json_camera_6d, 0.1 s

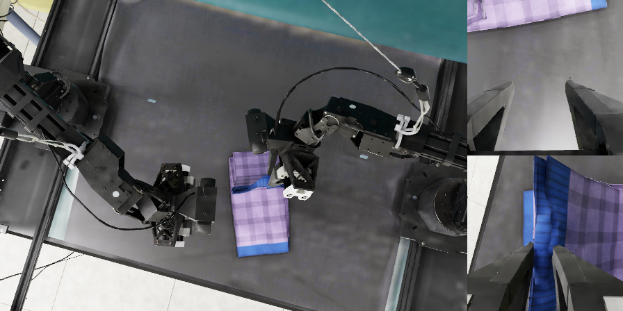R 76 47 834, -41 55 73, -9 -82 56, 10. L -79 109 877, 42 19 89, -6 98 -18, 41. Camera 1061, 0 -16 -99
{"right": {"position": [0.076, 0.047, 0.834], "rotation": [-0.910, -0.162, -0.382, -0.089, -0.822, 0.562], "gripper": 0.010}, "left": {"position": [-0.079, 0.109, 0.877], "rotation": [0.907, -0.019, -0.421, -0.063, 0.982, -0.181], "gripper": 0.041}}

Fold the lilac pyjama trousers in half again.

{"right": {"position": [0.084, 0.109, 0.881], "rotation": [-0.916, -0.121, -0.383, -0.092, -0.866, 0.492], "gripper": 0.000}, "left": {"position": [-0.137, 0.071, 0.888], "rotation": [0.901, 0.067, -0.428, -0.149, 0.976, -0.161], "gripper": 0.042}}
